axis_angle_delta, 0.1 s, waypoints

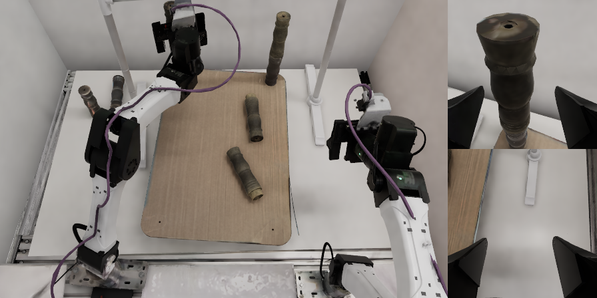R 306 -294 256, 85 12 -51, 14 -99 -1, 80. L 629 164 298, 94 35 2, 35 -94 2, 86. Camera -141 -3 961, 50 1 -87, 5 -100 1

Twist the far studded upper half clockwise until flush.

right position: -0.1 0.0 0.0; rotation: -0.50 0.12 0.86 0.4; gripper: 8.0
left position: -0.1 0.4 -0.8; rotation: 0.32 0.68 0.66 3.9; gripper: 6.4
